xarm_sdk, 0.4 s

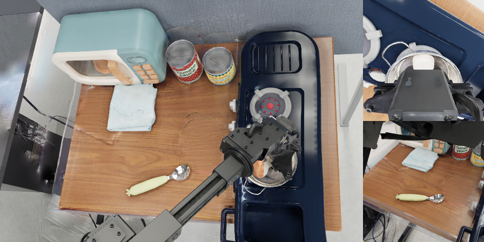R 311 -226 70, -1 0 -100, -87 -50 0, 17. Camera 159 -250 741, 29 29 -91, 12 -96 -26
arm.set_servo_cartesian([310.8, -226.0, 70.3, 179.8, 0.4, -60.2])
arm.set_gripper_position(304)

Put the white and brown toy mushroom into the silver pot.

arm.set_servo_cartesian([309.2, -223.6, 66.1, 179.7, 1.5, -59.5])
arm.set_gripper_position(669)
